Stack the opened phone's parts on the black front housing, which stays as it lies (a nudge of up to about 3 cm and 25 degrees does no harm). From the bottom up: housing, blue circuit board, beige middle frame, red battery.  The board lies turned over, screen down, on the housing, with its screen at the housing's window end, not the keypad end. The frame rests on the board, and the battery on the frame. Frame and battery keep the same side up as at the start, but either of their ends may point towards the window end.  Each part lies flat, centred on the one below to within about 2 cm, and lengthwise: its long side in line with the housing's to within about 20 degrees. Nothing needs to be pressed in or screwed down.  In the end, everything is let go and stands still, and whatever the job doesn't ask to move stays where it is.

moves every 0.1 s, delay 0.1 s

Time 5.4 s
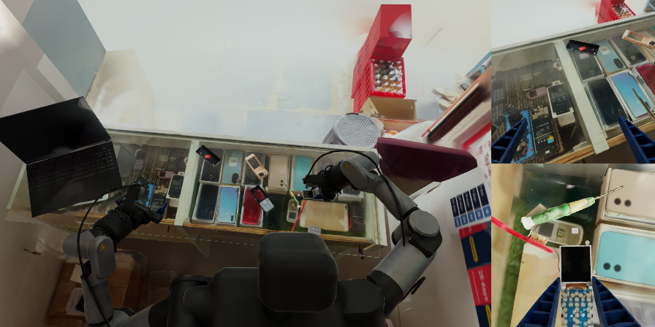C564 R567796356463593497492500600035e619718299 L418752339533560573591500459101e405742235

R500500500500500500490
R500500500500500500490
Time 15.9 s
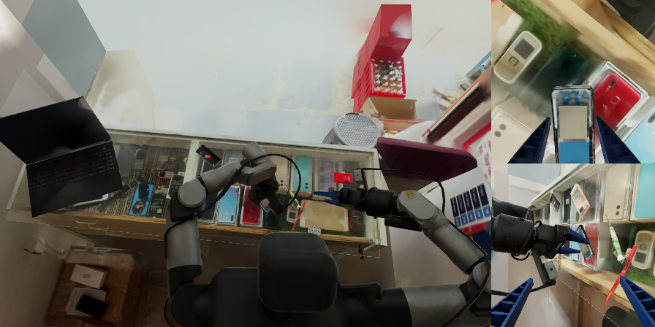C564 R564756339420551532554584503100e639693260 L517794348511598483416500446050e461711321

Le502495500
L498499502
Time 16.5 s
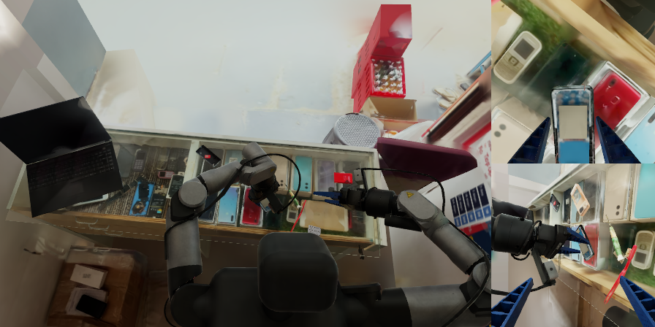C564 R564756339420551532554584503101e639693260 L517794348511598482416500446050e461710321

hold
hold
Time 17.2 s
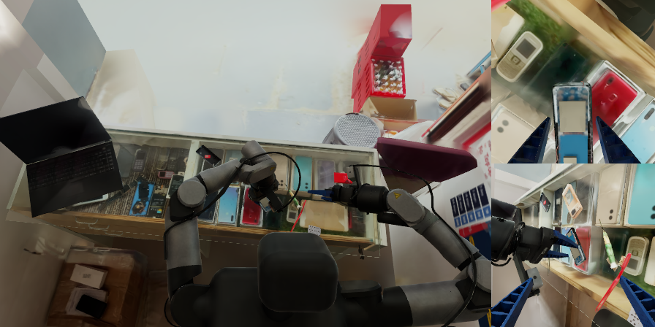C564 R558762345427561531566575508101e638703269 L516789348512598483417500444050e458707320

R451514536511490482488 L474478497507490499500e461470490
R450515539511490481488 L466478495508486498500e451467484
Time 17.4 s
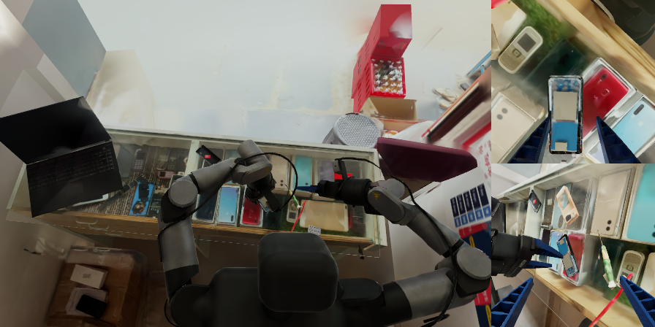C564 R550766353435569531575563517096e634709280 L512785347514598489422505438050e450702319

R449517539510489481474 L452479494510482498510
R450518538509488481479 L447481492512480497510
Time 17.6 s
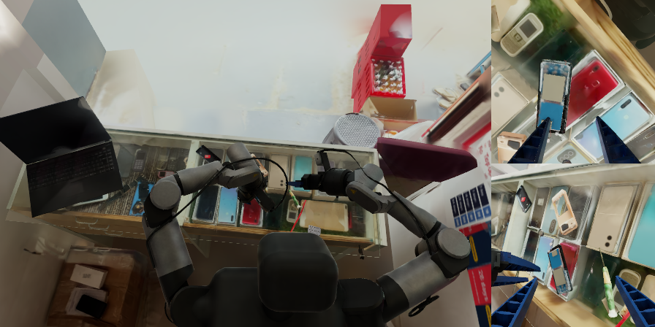C564 R541771361444576532582550527080e625713293 L502780347517599498431511428055e438695314

R451519538508489480489 L443482491512479496540
R451519538507489480500e425509547 L444482491512479494540
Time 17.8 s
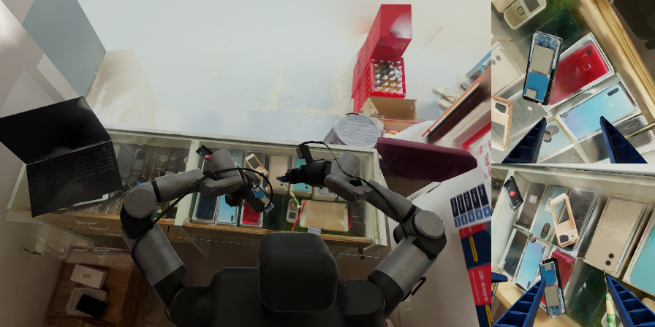C564 R532775370453582532586535536069e612716305 L491776346519598511444520420074e425691305

R452520536506488480500e418507537 L443482490512479493528e444494439
R453521535504489481500 L442484489511478492509e451497431
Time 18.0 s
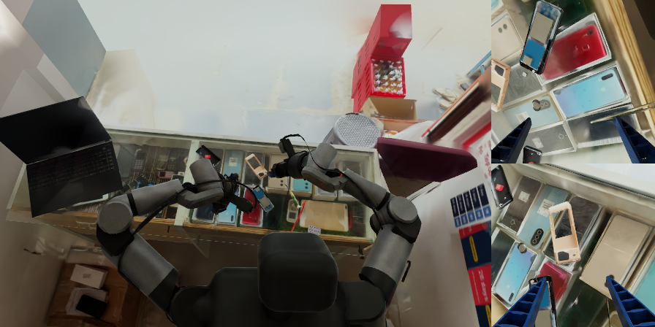C564 R523780378463587532587520545069e596717313 L479772345522595523459530414099e413689293

R461520529503491484500 L447485490510480490500
R469519524503493487500 L450485491509482490500
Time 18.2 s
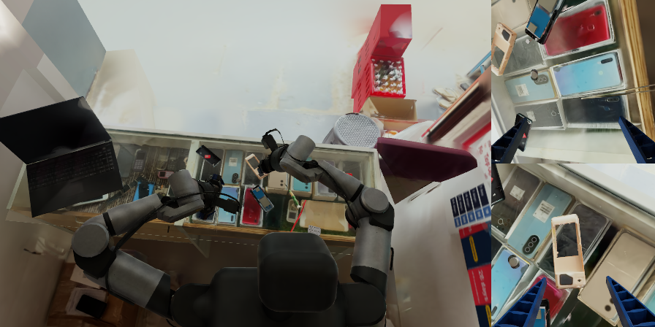C564 R514784384472591531585509552069e580717317 L468768344526591534475540412101e404687279

R481518517502496491500 L457488492507484492500
R487516511501498494500 L463491492506486493500
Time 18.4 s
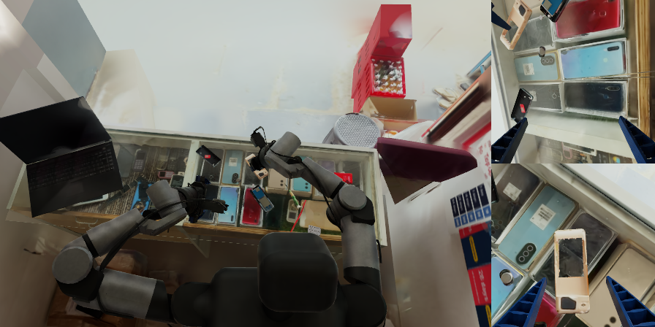C564 R510788388477592531583502555069e569718318 L458765343527587542488546412101e400685266

R495509505 L480496495503492496500
R497502501 L493501497
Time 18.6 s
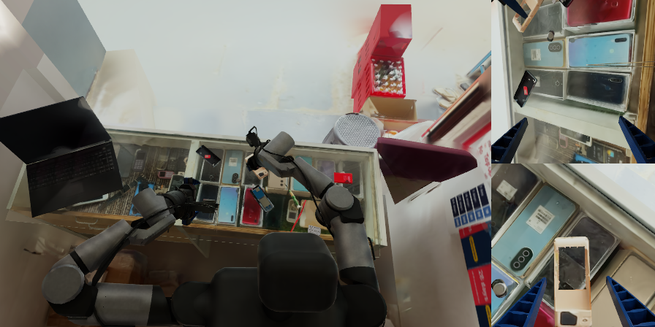C564 R509791389479593530583500556069e563718318 L453764342527584547496549413101e399684260

L501501498
L501501498
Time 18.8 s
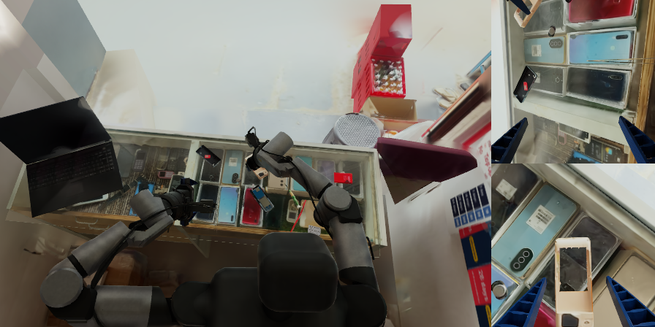C564 R509791389479593531583500556069e563718318 L453764342527584547496549413101e399684259

L501501499
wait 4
R501503496501501500500
R502506493
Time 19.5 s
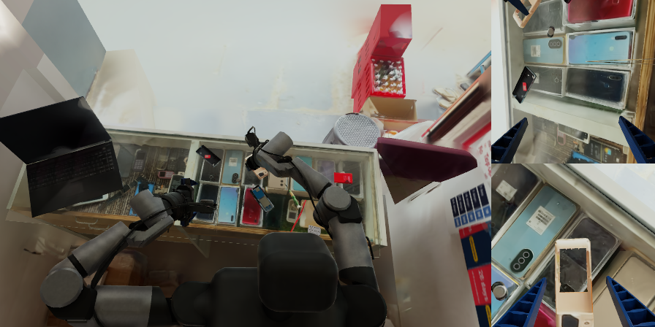C564 R509791389479593532584500555069e564718318 L453764342527585546496549413101e399684259

R504510493
R503511496
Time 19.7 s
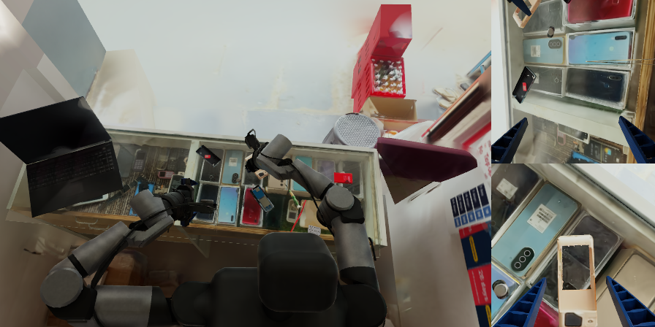C564 R509792388480592532583499555069e565719318 L453764342527585546496549413101e399684259

R502509498
R501508499
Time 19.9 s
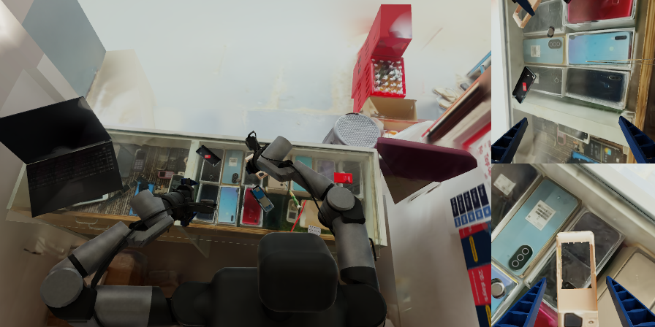C564 R509794387480593532583499555069e566720318 L453764342527585546496549413101e399684259

R501505500499501500465
R501503499499501500465
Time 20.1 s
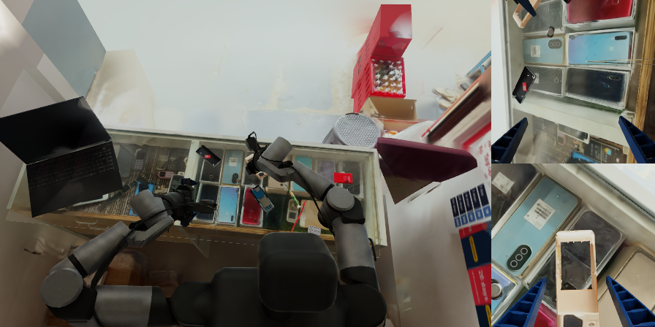C564 R509795387480593532584499555055e566720317 L453764342527585546496549413101e399684259

R501501499500500500479
R500501499500500500489
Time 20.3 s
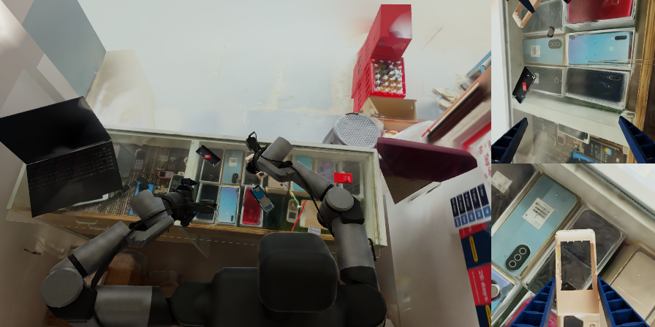C564 R509795387480593532583500555046e566720317 L453764342527585546496549413101e399684259

R501501500500501500489
R501501500500501500489
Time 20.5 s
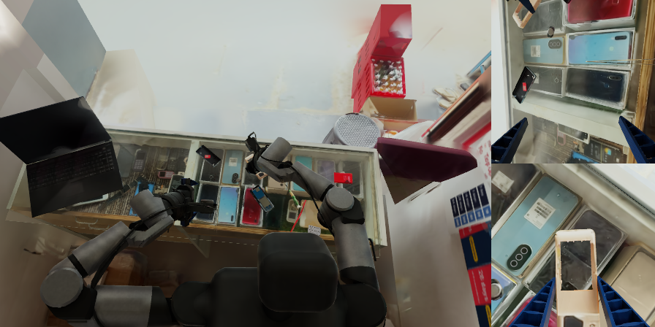C564 R509795387480593532584500554046e566720317 L453764342527585546496549413101e399684259

hold
hold
